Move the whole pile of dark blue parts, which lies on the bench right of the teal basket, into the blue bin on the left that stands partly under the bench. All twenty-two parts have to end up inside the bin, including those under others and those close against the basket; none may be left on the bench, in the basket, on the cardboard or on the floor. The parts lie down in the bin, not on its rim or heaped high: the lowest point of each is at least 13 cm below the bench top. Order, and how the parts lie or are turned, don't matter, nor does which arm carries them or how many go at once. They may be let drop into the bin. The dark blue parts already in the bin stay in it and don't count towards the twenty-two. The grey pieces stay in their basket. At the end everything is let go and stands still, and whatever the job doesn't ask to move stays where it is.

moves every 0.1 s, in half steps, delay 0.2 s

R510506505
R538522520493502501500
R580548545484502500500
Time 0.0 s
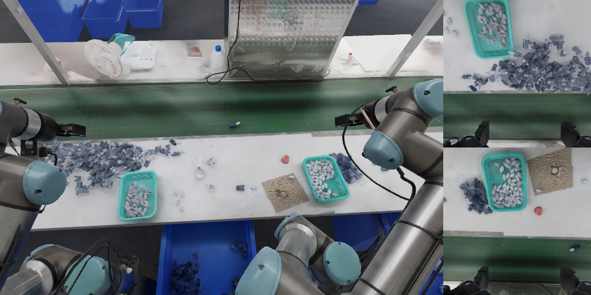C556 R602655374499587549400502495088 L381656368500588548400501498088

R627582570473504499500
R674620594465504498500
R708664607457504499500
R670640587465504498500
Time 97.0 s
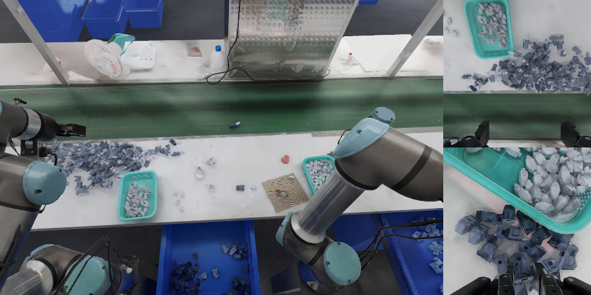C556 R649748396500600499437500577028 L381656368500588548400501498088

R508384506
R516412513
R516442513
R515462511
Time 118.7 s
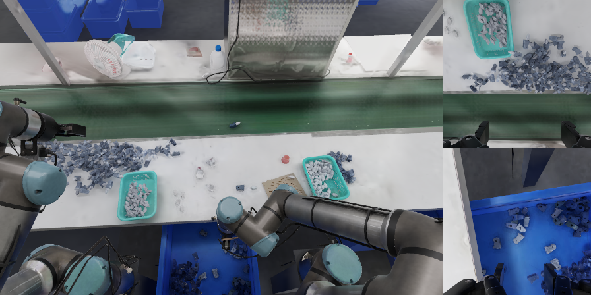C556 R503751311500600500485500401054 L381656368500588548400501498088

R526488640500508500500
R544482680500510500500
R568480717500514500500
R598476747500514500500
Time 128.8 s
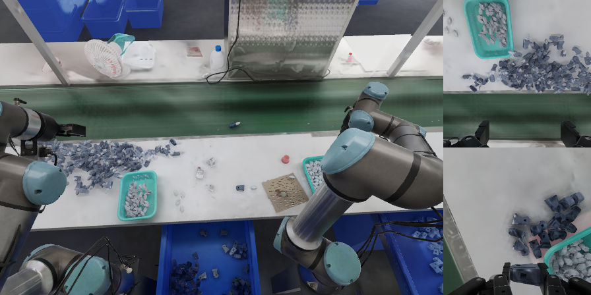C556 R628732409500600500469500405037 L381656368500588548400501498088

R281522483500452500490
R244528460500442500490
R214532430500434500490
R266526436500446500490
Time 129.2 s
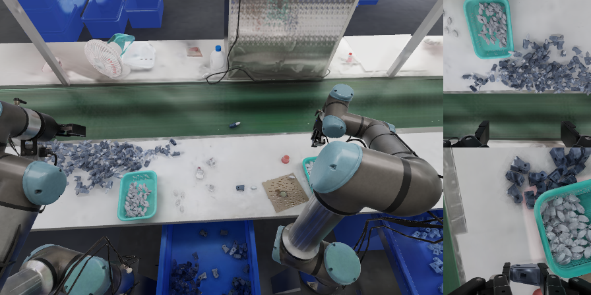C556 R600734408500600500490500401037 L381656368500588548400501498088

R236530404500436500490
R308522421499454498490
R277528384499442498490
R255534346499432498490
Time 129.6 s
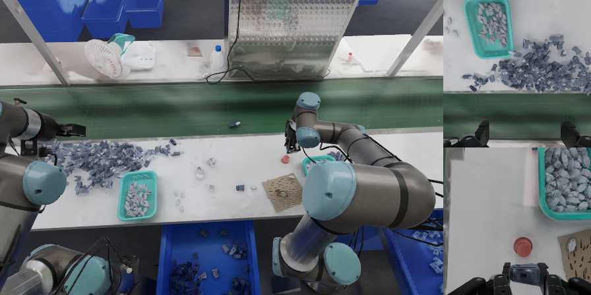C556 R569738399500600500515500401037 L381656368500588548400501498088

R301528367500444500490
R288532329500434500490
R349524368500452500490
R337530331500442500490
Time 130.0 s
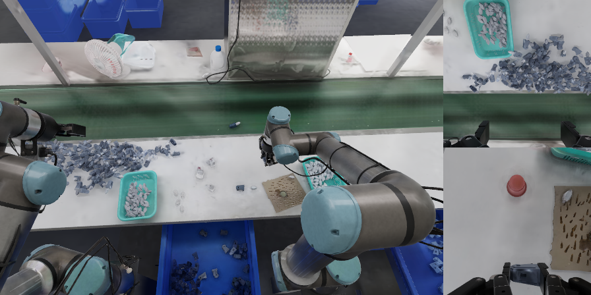C556 R543741384500600500539500408037 L381656368500588548400501498088

R334534297500434500490
R368528328500446500490
R371530300500440500490
R385532286500438500490
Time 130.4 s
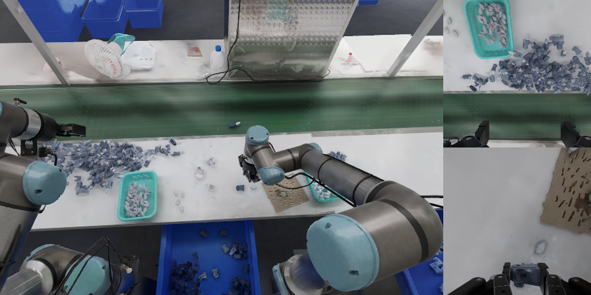C556 R523744364500600500560500420037 L381656368500588548400501498088

R395534267500434500490
R424528313500448500490
R441528315500448500490
R457526327500452500490
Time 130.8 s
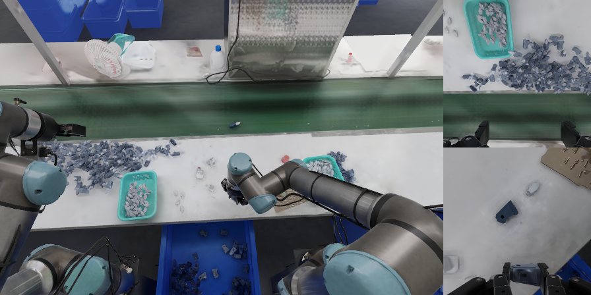C556 R509748339500600500578500437037 L381656368500588548400501498088

R467524337499454498490
R478522356499460498490
R487516391499470498490
R493512427500480500490
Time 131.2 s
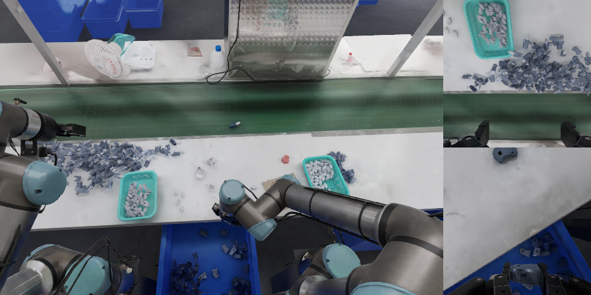C556 R504751319500600500589500453037 L381656368500588548400501498088

R498508457500488500490
R501504476500494500490
R501502489
R502502493
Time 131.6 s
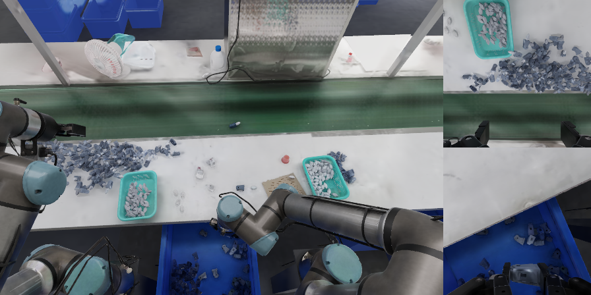C556 R503752311500600500592500461037 L381656368500588548400501498088

R502502496
R502502496
hold
hold
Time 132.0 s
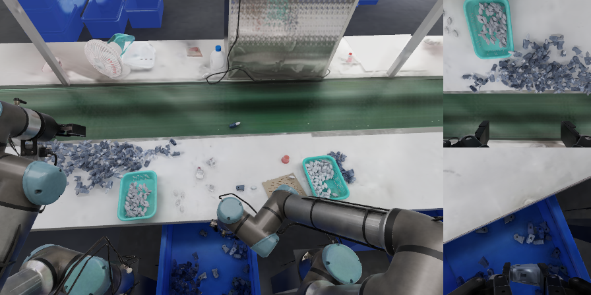C556 R503752311500600500592500461037 L381656368500588548400501498088

hold
hold
hold
R498494501500500500516
R498490501500500500516
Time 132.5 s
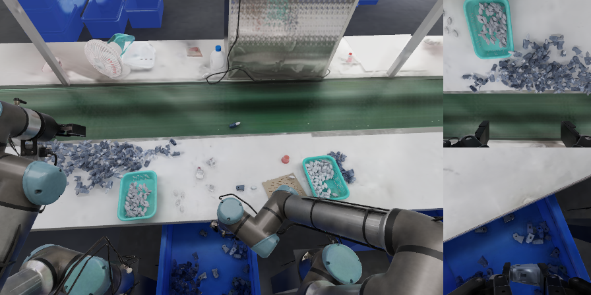C556 R504752310500600500592500461037 L381656368500588548400501498088

R498490501500500500516
R498490501500500500516
R498494501500500500512
R498496501
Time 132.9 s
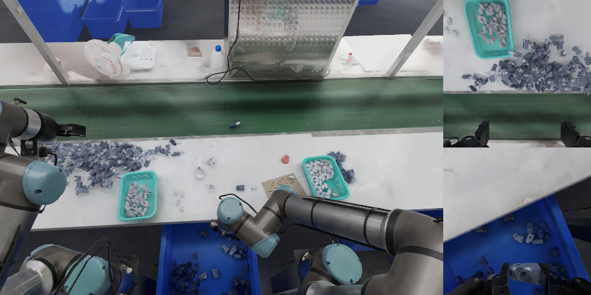C556 R504751310500600500592500461053 L381656368500588548400501498088

hold
hold
R501498507
R505496525500502500500
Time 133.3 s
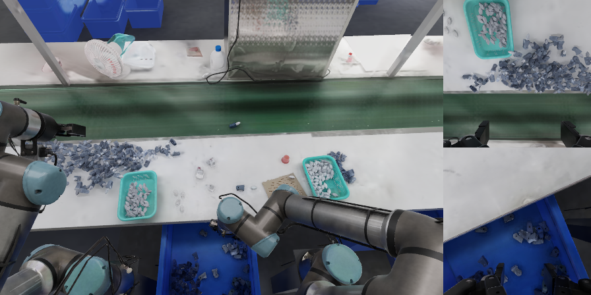C556 R503751310500600500592500461053 L381656368500588548400501498088

R513494552500506500500
R522492588500512500500
R538488625500516500500
R556486659500522500500
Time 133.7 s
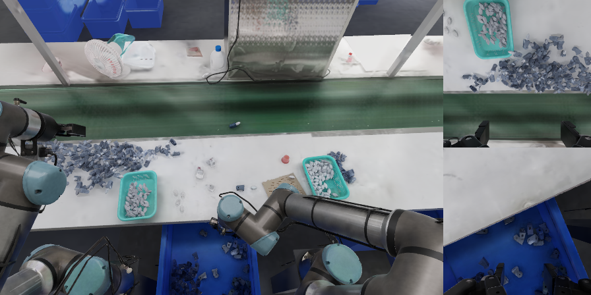C556 R504750314500600500592500460053 L381656368500588548400501498088

R580484689500526500500
R610482714500530500500
R642478731500534500500
R620484679500526500500
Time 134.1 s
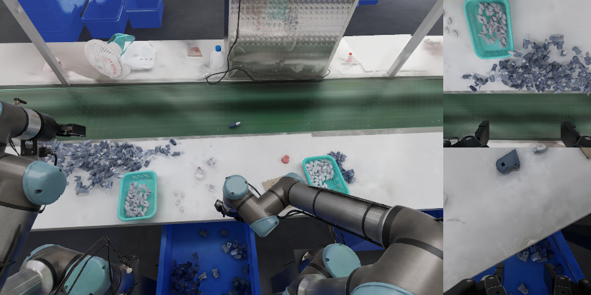C556 R511748334500600500588500452053 L381656368500588548400501498088

R649482683500528500500
R680480683498530501500
R650484643498524501500
R687482651498528501500
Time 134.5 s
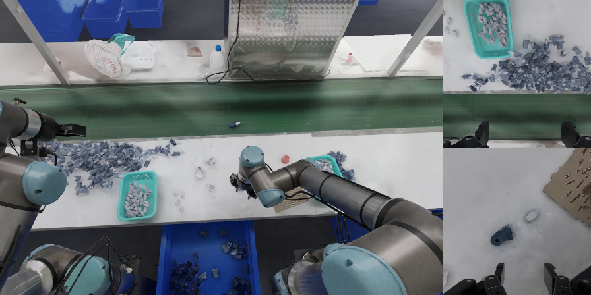C556 R527746357500600500581500441053 L381656368500588548400501498088

R724480648500532500500
R687484617500526500500
R727482614499530498500
R760480600499532498500
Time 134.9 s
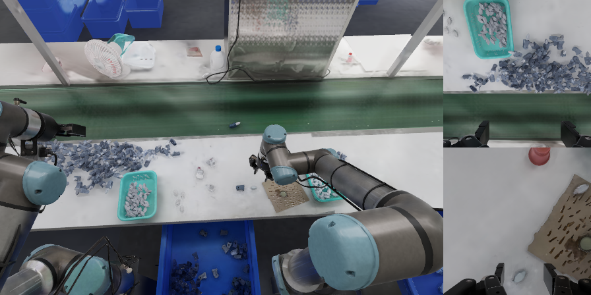C556 R550743376500600500573500432053 L381656368500588548400501498088

R714484574499526498500
R747482564500528500500
R769482546500530500500
R719486530500524500500
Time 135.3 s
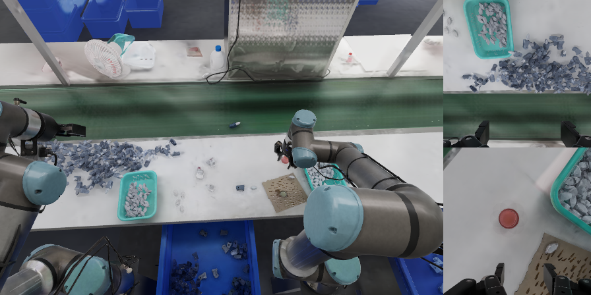C556 R577741387500600500565500424053 L381656368500588548400501498088

R740484515498526501500
R749484494498526501500
R766482477498528501500
R709488475500522500500
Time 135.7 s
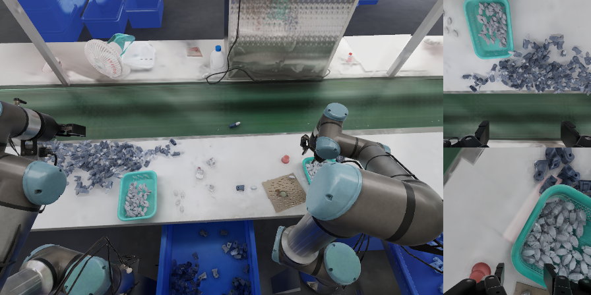C556 R605739391500600500556500417053 L381656368500588548400501498088

R703488462500522500500
R686490453500520500500
R675490450500518500500
R653490449500516500500
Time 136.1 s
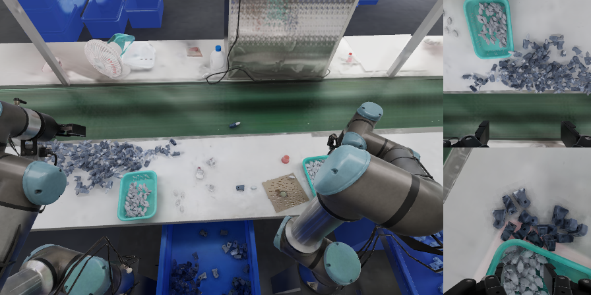C556 R632737388500600500548500412053 L381656368500588548400501498088

R616494457500512500500
R576496470500508500500
R544500481
R522502489
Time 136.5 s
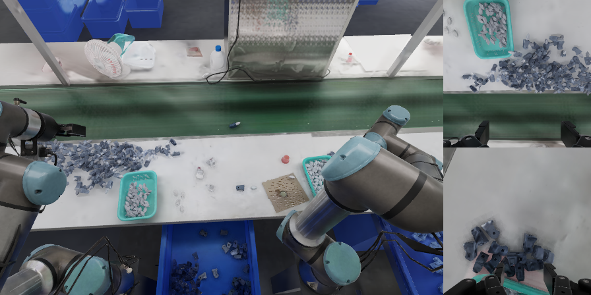C556 R649735383500600500542500409053 L381656368500588548400501498088

R512502495
R506502498
R503502497
hold
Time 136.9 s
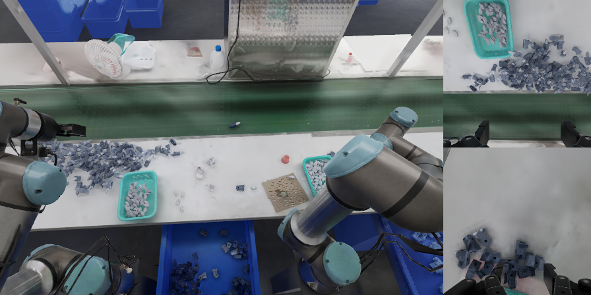C556 R652735381500600500541500409053 L381656368500588548400501498088

hold
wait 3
R504510502498500501491
R508520504498500501491
R512528505500500500491
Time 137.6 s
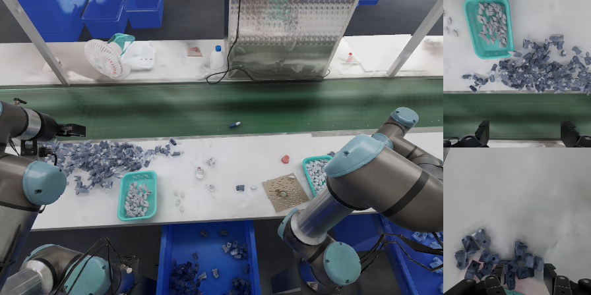C556 R652735381500600500541500409053 L381656368500588548400501498088

R515534508
R516536510
R514540507
R512542505
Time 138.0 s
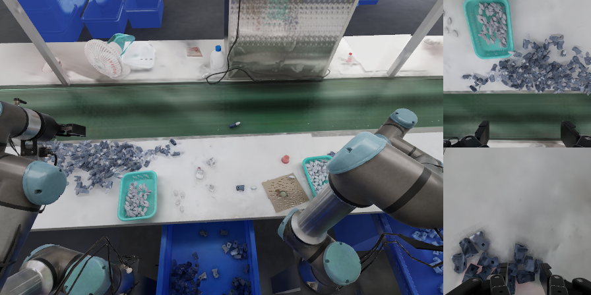C556 R654739382500600500541500409043 L381656368500588548400501498088

R511542504
R508544504
R505544503
R504544502
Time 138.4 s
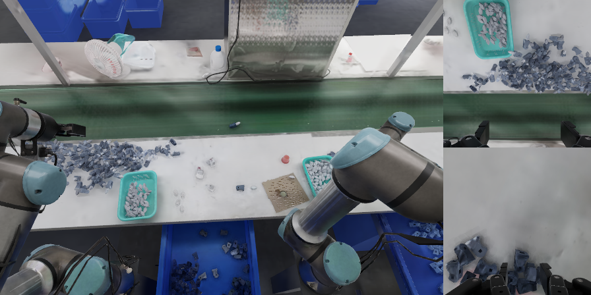C556 R655744382500600500541500409043 L381656368500588548400501498088

R501544502
R500544500
R500544500
R500544500
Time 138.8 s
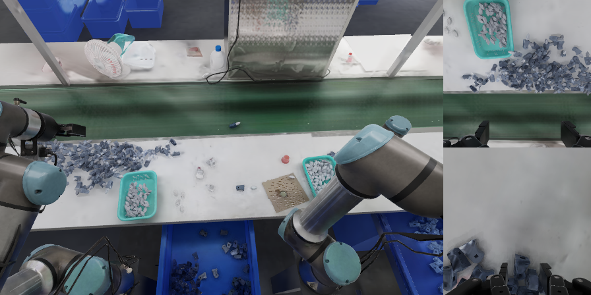C556 R655749383500600500541500409043 L381656368500588548400501498088

R500544500
R500544500
R500544500
R501536502
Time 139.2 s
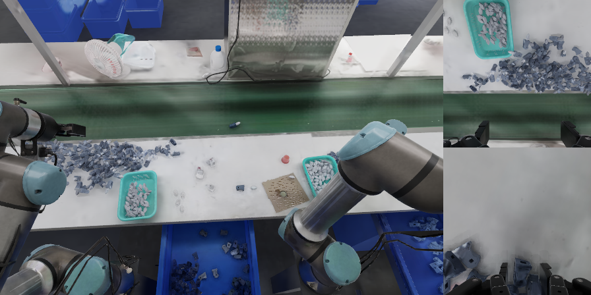C556 R655754383500600500541500409043 L381656368500588548400501498088

R501530502
R501520502500500500460
R500512500500500500460
R500506500500500500460
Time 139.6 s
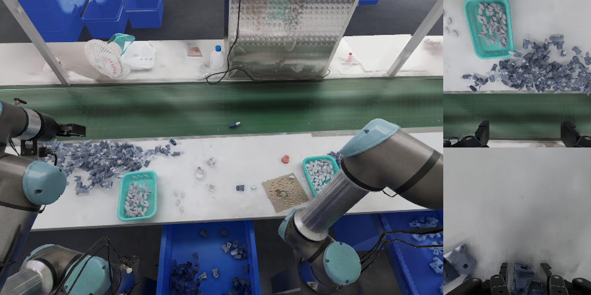C556 R655759383500600500541500409043 L381656368500588548400501498088

hold
R500502500500500500472
R500500500500500500476
R500500500500500500476
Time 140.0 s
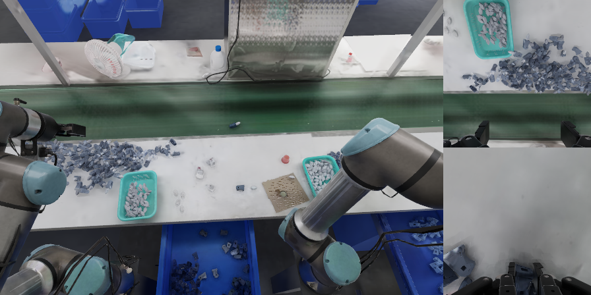C556 R655759383500600500541500409025 L381656368500588548400501498088

R500500500500500500476
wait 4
R500454500
R500406500
R501360502
R503328503
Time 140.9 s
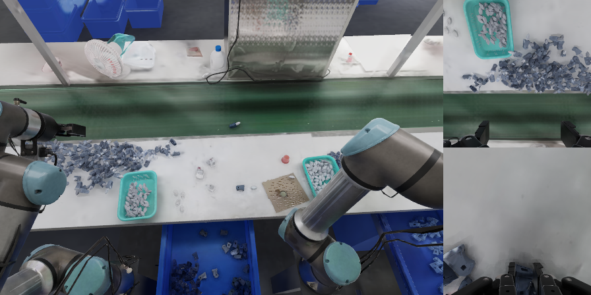C556 R655758382500600500541500409025 L381656368500588548400501498088

R501360502
R479372491
R458388481
R459416482
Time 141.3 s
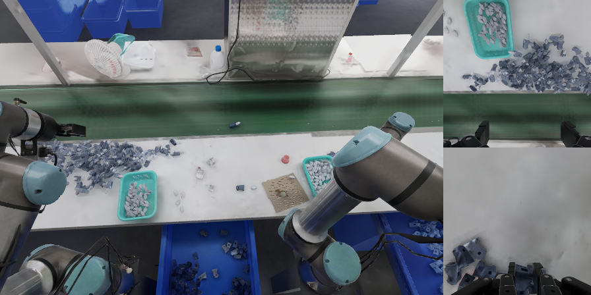C556 R655740382500600500541500409025 L381656368500588548400501498088

R466442487
R479464494
R490480498
R494490500
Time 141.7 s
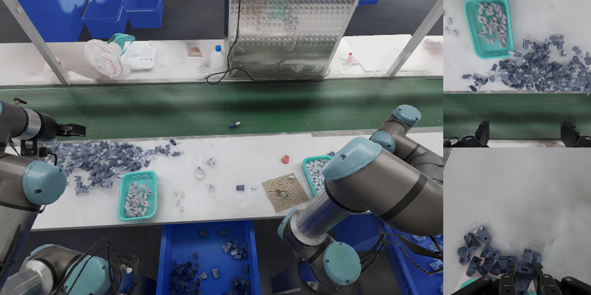C556 R651731380500600500541500409025 L381656368500588548400501498088

R498494501
R498496501
hold
hold
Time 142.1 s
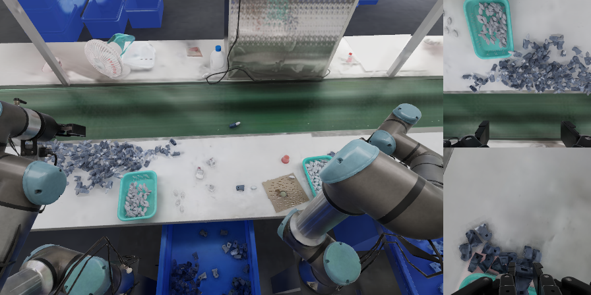C556 R650730380500600500541500409025 L381656368500588548400501498088

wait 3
R495502504
R473504512500496500490
R441508523500492500490
R398514537500484500490
R353520546498478501490
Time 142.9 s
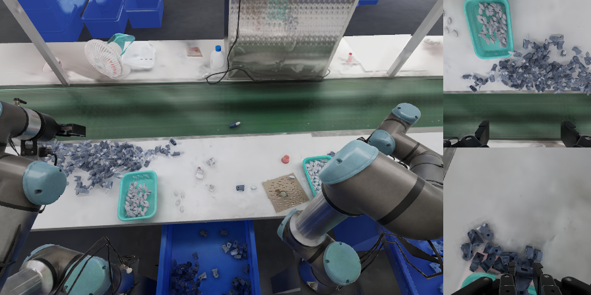C556 R648730381500600500542500409025 L381656368500588548400501498088

R308524552498472501490
R266530548498466501490
R230534537500460500490
R281528522500468500490
